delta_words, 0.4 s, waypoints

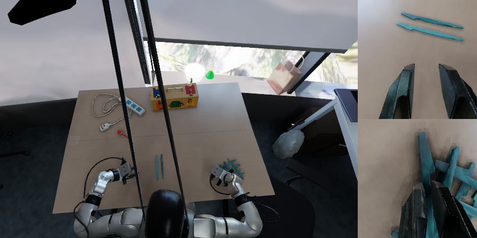R 241 1005 181, -18 92 34, 56 -18 81, 9. L -216 944 191, 72 61 33, 41 2 -91, 27. Camera 1021, 1 88 47, 100 -1 0

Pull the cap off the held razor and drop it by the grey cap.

R left 4 up 15 away 2 tipaway 0 close 9 L right 7 cw 1 tipright 1 open 1
